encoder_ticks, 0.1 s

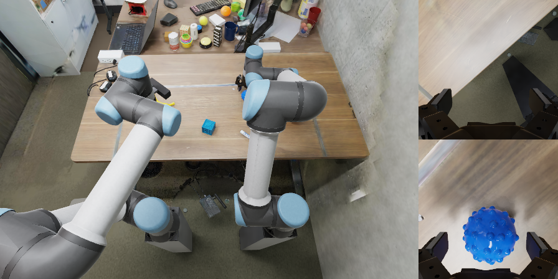R joints -185 -56 93 -126 -90 37, 661 -177 44, 0 -1 -100, -67 -74 0, 85. L joints -204 -117 117 -89 -89 18, 324 254 298, -1 1 -100, -68 -74 0, 85. Camera -167 50 1062, 48 -1 -88, -3 -100 0
-57,1406,3103,610,1019,2470,85,-277,713,3378,1038,1031,2254,85

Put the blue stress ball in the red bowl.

-58,1410,3109,600,1019,2470,85,-277,713,3378,1038,1031,2254,85
